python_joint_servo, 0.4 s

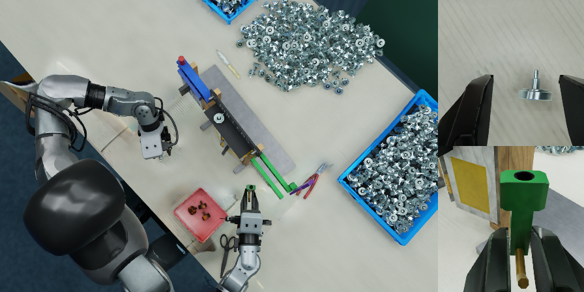R joints 0 -51 4 -9 41 -4 35, 277 -166 99, 71 66 -25, 68 -73 -1, 11. L joints -67 71 -74 -16 -23 3 -62, 180 75 53, -31 -50 -81, -83 55 -2, 37. Camera 201 -133 1013, 11 12 -99, 72 -69 0
right.servo_j([0.003, -0.890, 0.076, -0.150, 0.719, -0.067, 0.617])
right.gripper.move(0.011)
left.servo_j([-1.171, 1.242, -1.297, -0.276, -0.410, 0.046, -1.089])
left.gripper.move(0.037)

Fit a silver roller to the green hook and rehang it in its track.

right.gripper.move(0.000)
left.servo_j([-1.163, 1.256, -1.301, -0.189, -0.384, -0.061, -1.145])
left.gripper.move(0.038)
